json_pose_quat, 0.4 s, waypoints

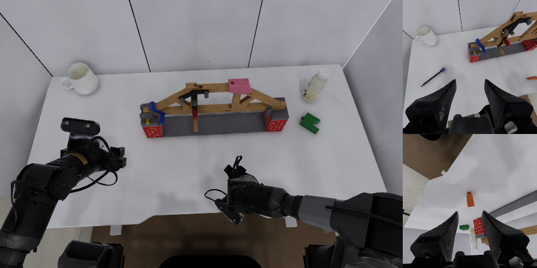R 203 -101 99, 39 -24 -89, 65 75 8, 48. L 238 266 249, 60 -11 -79, -16 -99 2, 59. Camera -5 23 834, 44 2 -90, 1 -100 -2
{"right": {"position": [0.203, -0.101, 0.099], "rotation": [0.233, 0.350, 0.906, -0.044], "gripper": 0.048}, "left": {"position": [0.238, 0.266, 0.249], "rotation": [0.033, 0.944, -0.073, 0.320], "gripper": 0.059}}

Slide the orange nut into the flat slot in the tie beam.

{"right": {"position": [0.203, -0.094, 0.081], "rotation": [0.254, 0.271, 0.926, -0.069]}, "left": {"gripper": 0.060}}
